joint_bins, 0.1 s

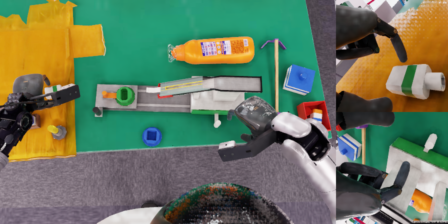R joints -14 -35 29 -116 43 50 4, 314 -193 133, -1 17 -99, 84 54 9, 53, tips 25 112 132, 35 138 156, 23 95 76, -2 102 77, -25 106 74. L joints -32 42 -48 -64 -25 -9 19, 460 409 28, 5 1 -100, -97 -25 -5, 55, tips 50 -112 128, 49 -142 150, 20 -97 66, 0 -104 68, -17 -108 66. Camera 145 9 985, 24 0 -97, -1 -100 0

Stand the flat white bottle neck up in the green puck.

128 128 128 128 128 128 128 130 128 128 128 128 128 128 128 128 128 128 128 128 128 128 128 128 126 127 132 127 130 126 154 128 128 128 128 128 128 128 128 128 128 128 128 128 128 128
